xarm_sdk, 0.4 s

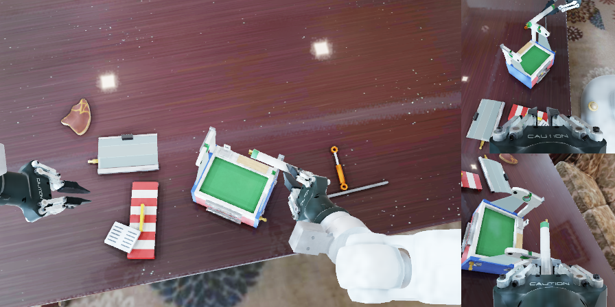R 485 -131 208, 78 16 -60, 60 -45 66, 15. L 473 233 301, 4 -57 -82, -100 -8 0, 16. Camera 183 38 1148, 35 -7 -93, -19 -98 0
right.set_servo_cartesian([484.6, -130.9, 207.9, 132.5, -26.6, 79.4])
right.set_gripper_position(128)
left.set_servo_cartesian([473.0, 233.2, 300.7, 179.9, -34.8, -85.4])
left.set_gripper_position(137)

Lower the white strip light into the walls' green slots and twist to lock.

right.set_servo_cartesian([518.4, -87.3, 207.7, 130.1, -22.8, 81.3])
right.set_gripper_position(0)
left.set_servo_cartesian([472.9, 233.0, 300.7, 179.9, -34.8, -85.5])
left.set_gripper_position(134)
